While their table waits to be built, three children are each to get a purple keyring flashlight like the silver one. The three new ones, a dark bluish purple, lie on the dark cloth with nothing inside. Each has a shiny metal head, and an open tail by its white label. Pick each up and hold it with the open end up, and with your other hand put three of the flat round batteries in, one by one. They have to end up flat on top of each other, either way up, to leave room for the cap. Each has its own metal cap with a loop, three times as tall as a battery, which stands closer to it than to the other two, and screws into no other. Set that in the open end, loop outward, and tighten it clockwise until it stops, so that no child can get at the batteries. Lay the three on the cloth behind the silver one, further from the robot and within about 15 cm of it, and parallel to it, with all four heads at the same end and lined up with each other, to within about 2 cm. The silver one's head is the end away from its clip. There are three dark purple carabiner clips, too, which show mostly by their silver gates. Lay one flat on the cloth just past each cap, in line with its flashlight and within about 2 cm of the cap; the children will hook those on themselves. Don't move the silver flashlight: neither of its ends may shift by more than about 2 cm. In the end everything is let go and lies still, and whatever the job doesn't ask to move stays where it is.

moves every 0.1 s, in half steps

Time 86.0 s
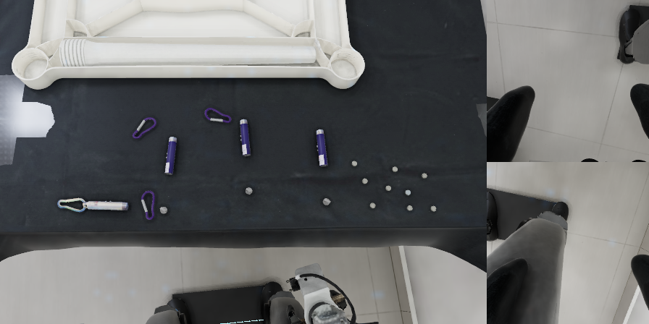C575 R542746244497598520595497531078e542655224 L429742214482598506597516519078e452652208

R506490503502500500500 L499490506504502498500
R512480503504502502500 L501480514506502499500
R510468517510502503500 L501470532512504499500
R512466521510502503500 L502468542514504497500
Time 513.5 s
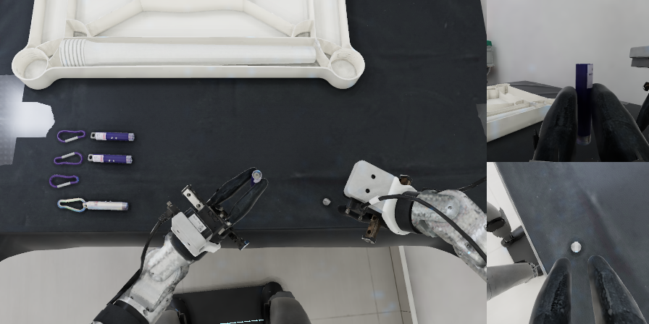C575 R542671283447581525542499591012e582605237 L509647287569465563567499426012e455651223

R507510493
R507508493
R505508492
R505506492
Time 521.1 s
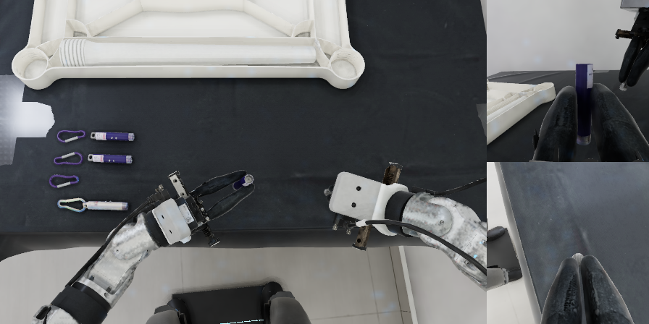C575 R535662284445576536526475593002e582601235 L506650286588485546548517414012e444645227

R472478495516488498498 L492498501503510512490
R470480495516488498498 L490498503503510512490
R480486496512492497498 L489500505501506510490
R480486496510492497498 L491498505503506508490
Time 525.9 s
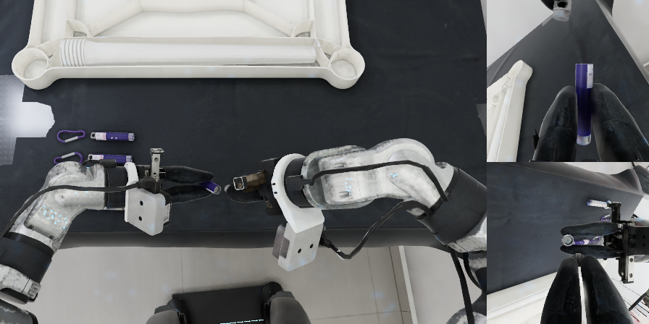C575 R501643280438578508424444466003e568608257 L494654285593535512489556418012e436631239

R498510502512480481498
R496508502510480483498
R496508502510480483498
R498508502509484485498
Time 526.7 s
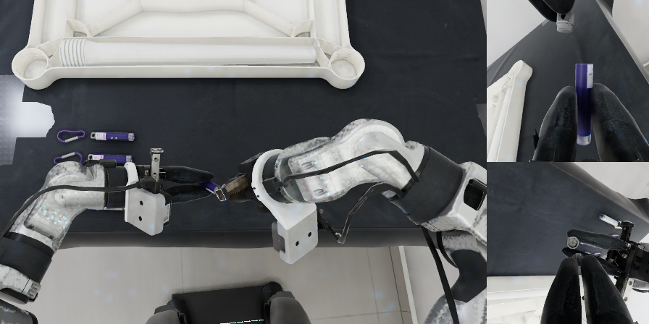C575 R500644281451587507425463445003e562606262 L494654285593535512489556418012e436631239

R498506504509482485498
R496506504511482485498
R496506504512482483498
R498506502509484485498
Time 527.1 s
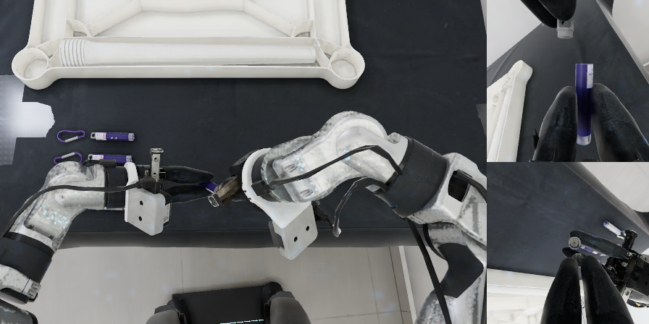C575 R499645282458590508429472436003e558605264 L494654285593535512489556418012e436631239

R500506502507490489498
R502504502503494494498
hold
hold
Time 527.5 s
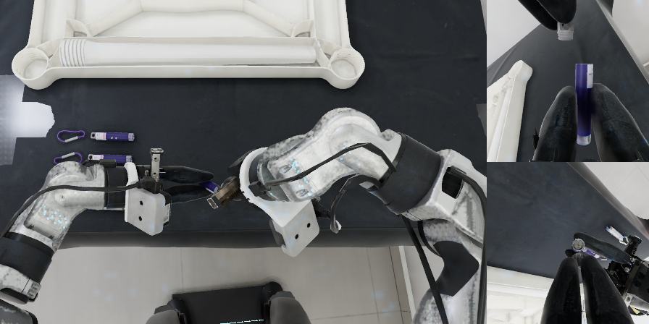C575 R500645282461592508430476433003e557604265 L494654285593535512489556418012e436631239

R496500500
R496500500
hold
hold
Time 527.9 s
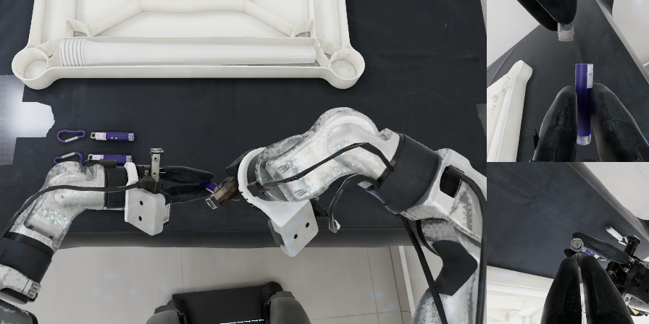C575 R499645282461592508430476433003e556604265 L494654285593535512489556418012e436631239

hold
R500506498
R501510494
R501514492
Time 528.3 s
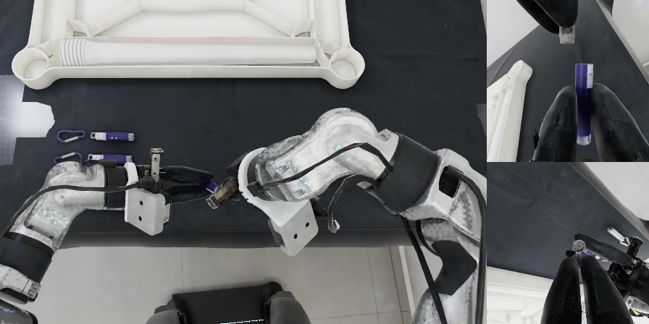C575 R499646282461592508430476433003e557604265 L494654285593535512489556418012e436631239

R501510494
R500508498
R500508498
R500510496
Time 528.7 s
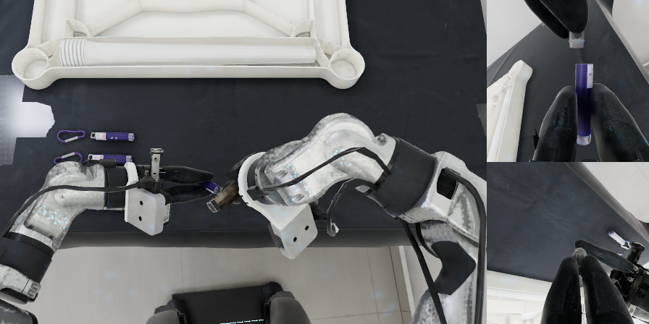C575 R500648281461592508430477433003e557606265 L494654285593535512489556418012e436631239

R498508496
R496504500
R496504502
R494504503
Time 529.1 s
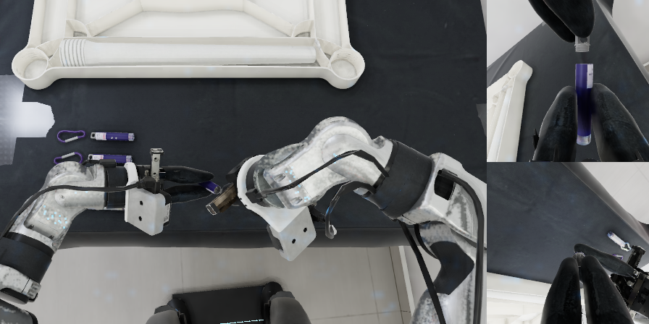C575 R499649281461592508430477432003e557606265 L494654285593535512489556418012e436631239

R494504503
R496502504
R496502502
R496502504
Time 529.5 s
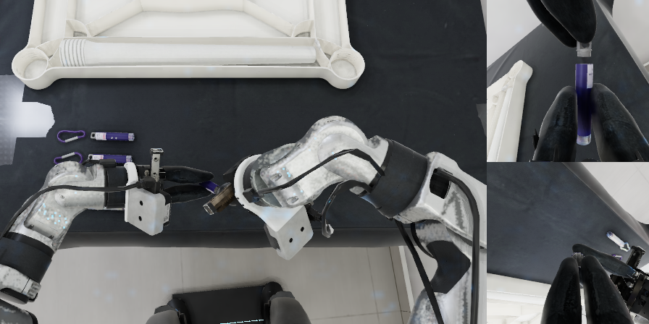C575 R498650281461592508431477432003e556607265 L494654285593535512489556418012e436630239

R496504504
R498504504
R498502502502500500498
R496502504504500498498
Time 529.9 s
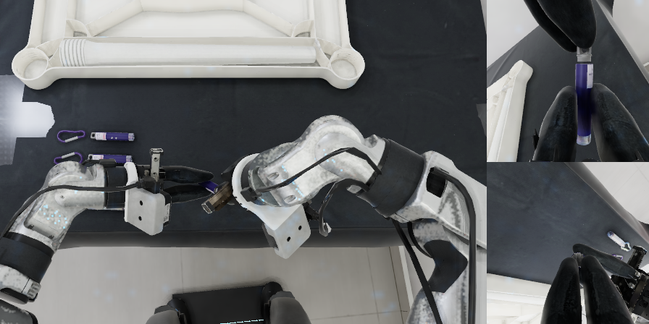C575 R498650282461592508431477432003e555607265 L494654285593535512489556418012e436630239

R496504504504498496498
R498502504
R498502502506496497498
R498502504509494495498
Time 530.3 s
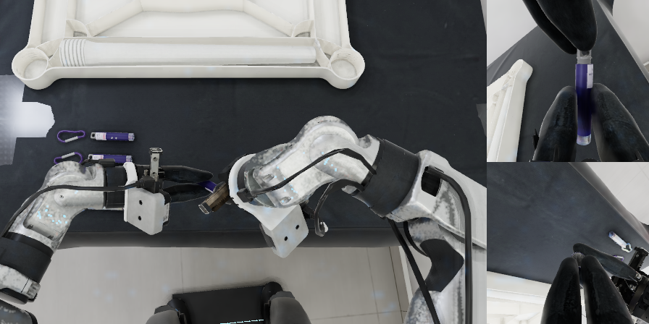C575 R497651282463592510431479430003e554607266 L493655286593536512489556418012e435630239

R498502504513490491498
R498502504513490491498
R498502502509494495498 L504498498
L504498498
